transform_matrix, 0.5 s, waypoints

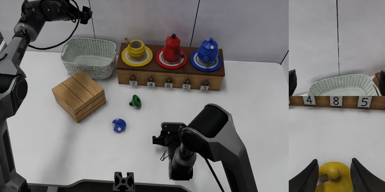R 321 -110 33, 90 10 -42, 11 -99 1, 39. L 597 249 298, 81 -17 -56, -24 -97 -5, 99. Camera -205 -59 891, 61 5 -79, 9 -100 0
right matrix: 0.419 0.113 0.901 0.321 0.052 -0.994 0.100 -0.110 0.906 0.005 -0.423 0.033; gripper: 0.039
left matrix: 0.532 -0.236 0.813 0.597 -0.169 -0.971 -0.172 0.249 0.830 -0.046 -0.556 0.298; gripper: 0.099

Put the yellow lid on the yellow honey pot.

right matrix: 0.423 0.113 0.899 0.321 0.052 -0.994 0.100 -0.110 0.905 0.005 -0.426 0.032; gripper: 0.000
left matrix: 0.532 -0.238 0.813 0.597 -0.169 -0.970 -0.174 0.249 0.830 -0.045 -0.556 0.298; gripper: 0.100
